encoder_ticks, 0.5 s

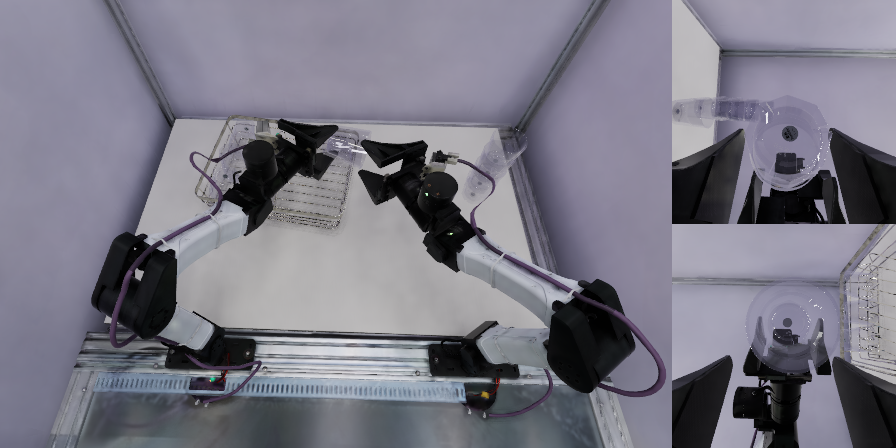R joints 35 73 44 28 6 90, 345 -42 310, 87 49 0, 0 0 -100, 90. L joints -27 85 54 30 8 -90, 400 37 300, 83 -56 -2, 3 0 100, 72. Camera -150 14 889, 50 1 -87, 3 -100 1
2441,2874,2551,2371,2115,3069,90,1743,3020,2659,2394,2134,1023,72

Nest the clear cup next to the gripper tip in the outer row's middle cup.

2471,2979,2619,2394,2255,3070,90,1743,3020,2659,2394,2134,1022,50
